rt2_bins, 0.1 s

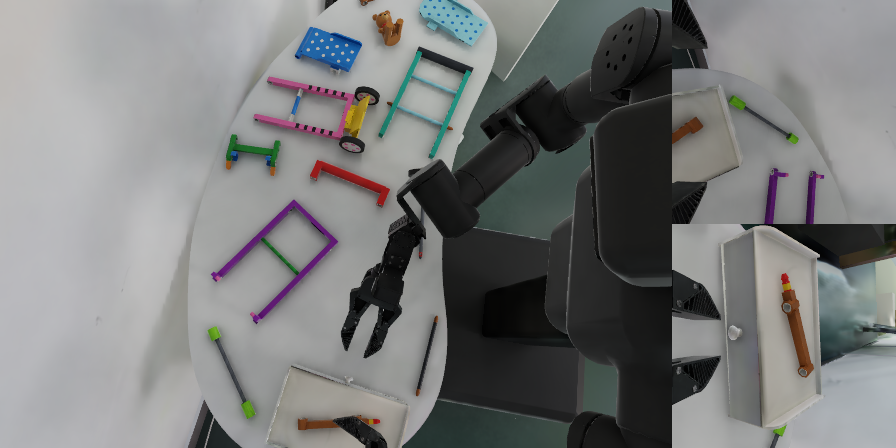R 287 176 68, 14 85 -50, 99 -16 0, 34. L 328 342 211, 70 -16 -69, -33 -94 -12, 108. Camera 329 160 963, 5 -23 -97, -98 -21 0

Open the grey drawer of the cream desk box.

0 128 130 127 128 128 129 175 128 128 128 128 128 128 0
